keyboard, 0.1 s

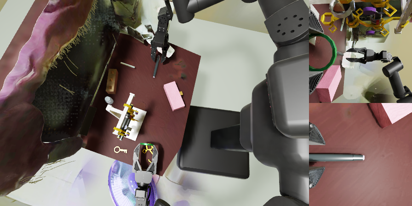R 15 808 477, -9 93 -35, -98 -1 22, 37. L -36 758 -2, 9 -1 100, 100 1 -9, 63. Camera 859, 0 97 26, 100 0 0

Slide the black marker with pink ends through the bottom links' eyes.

R> f7 s2 x1 L> x41
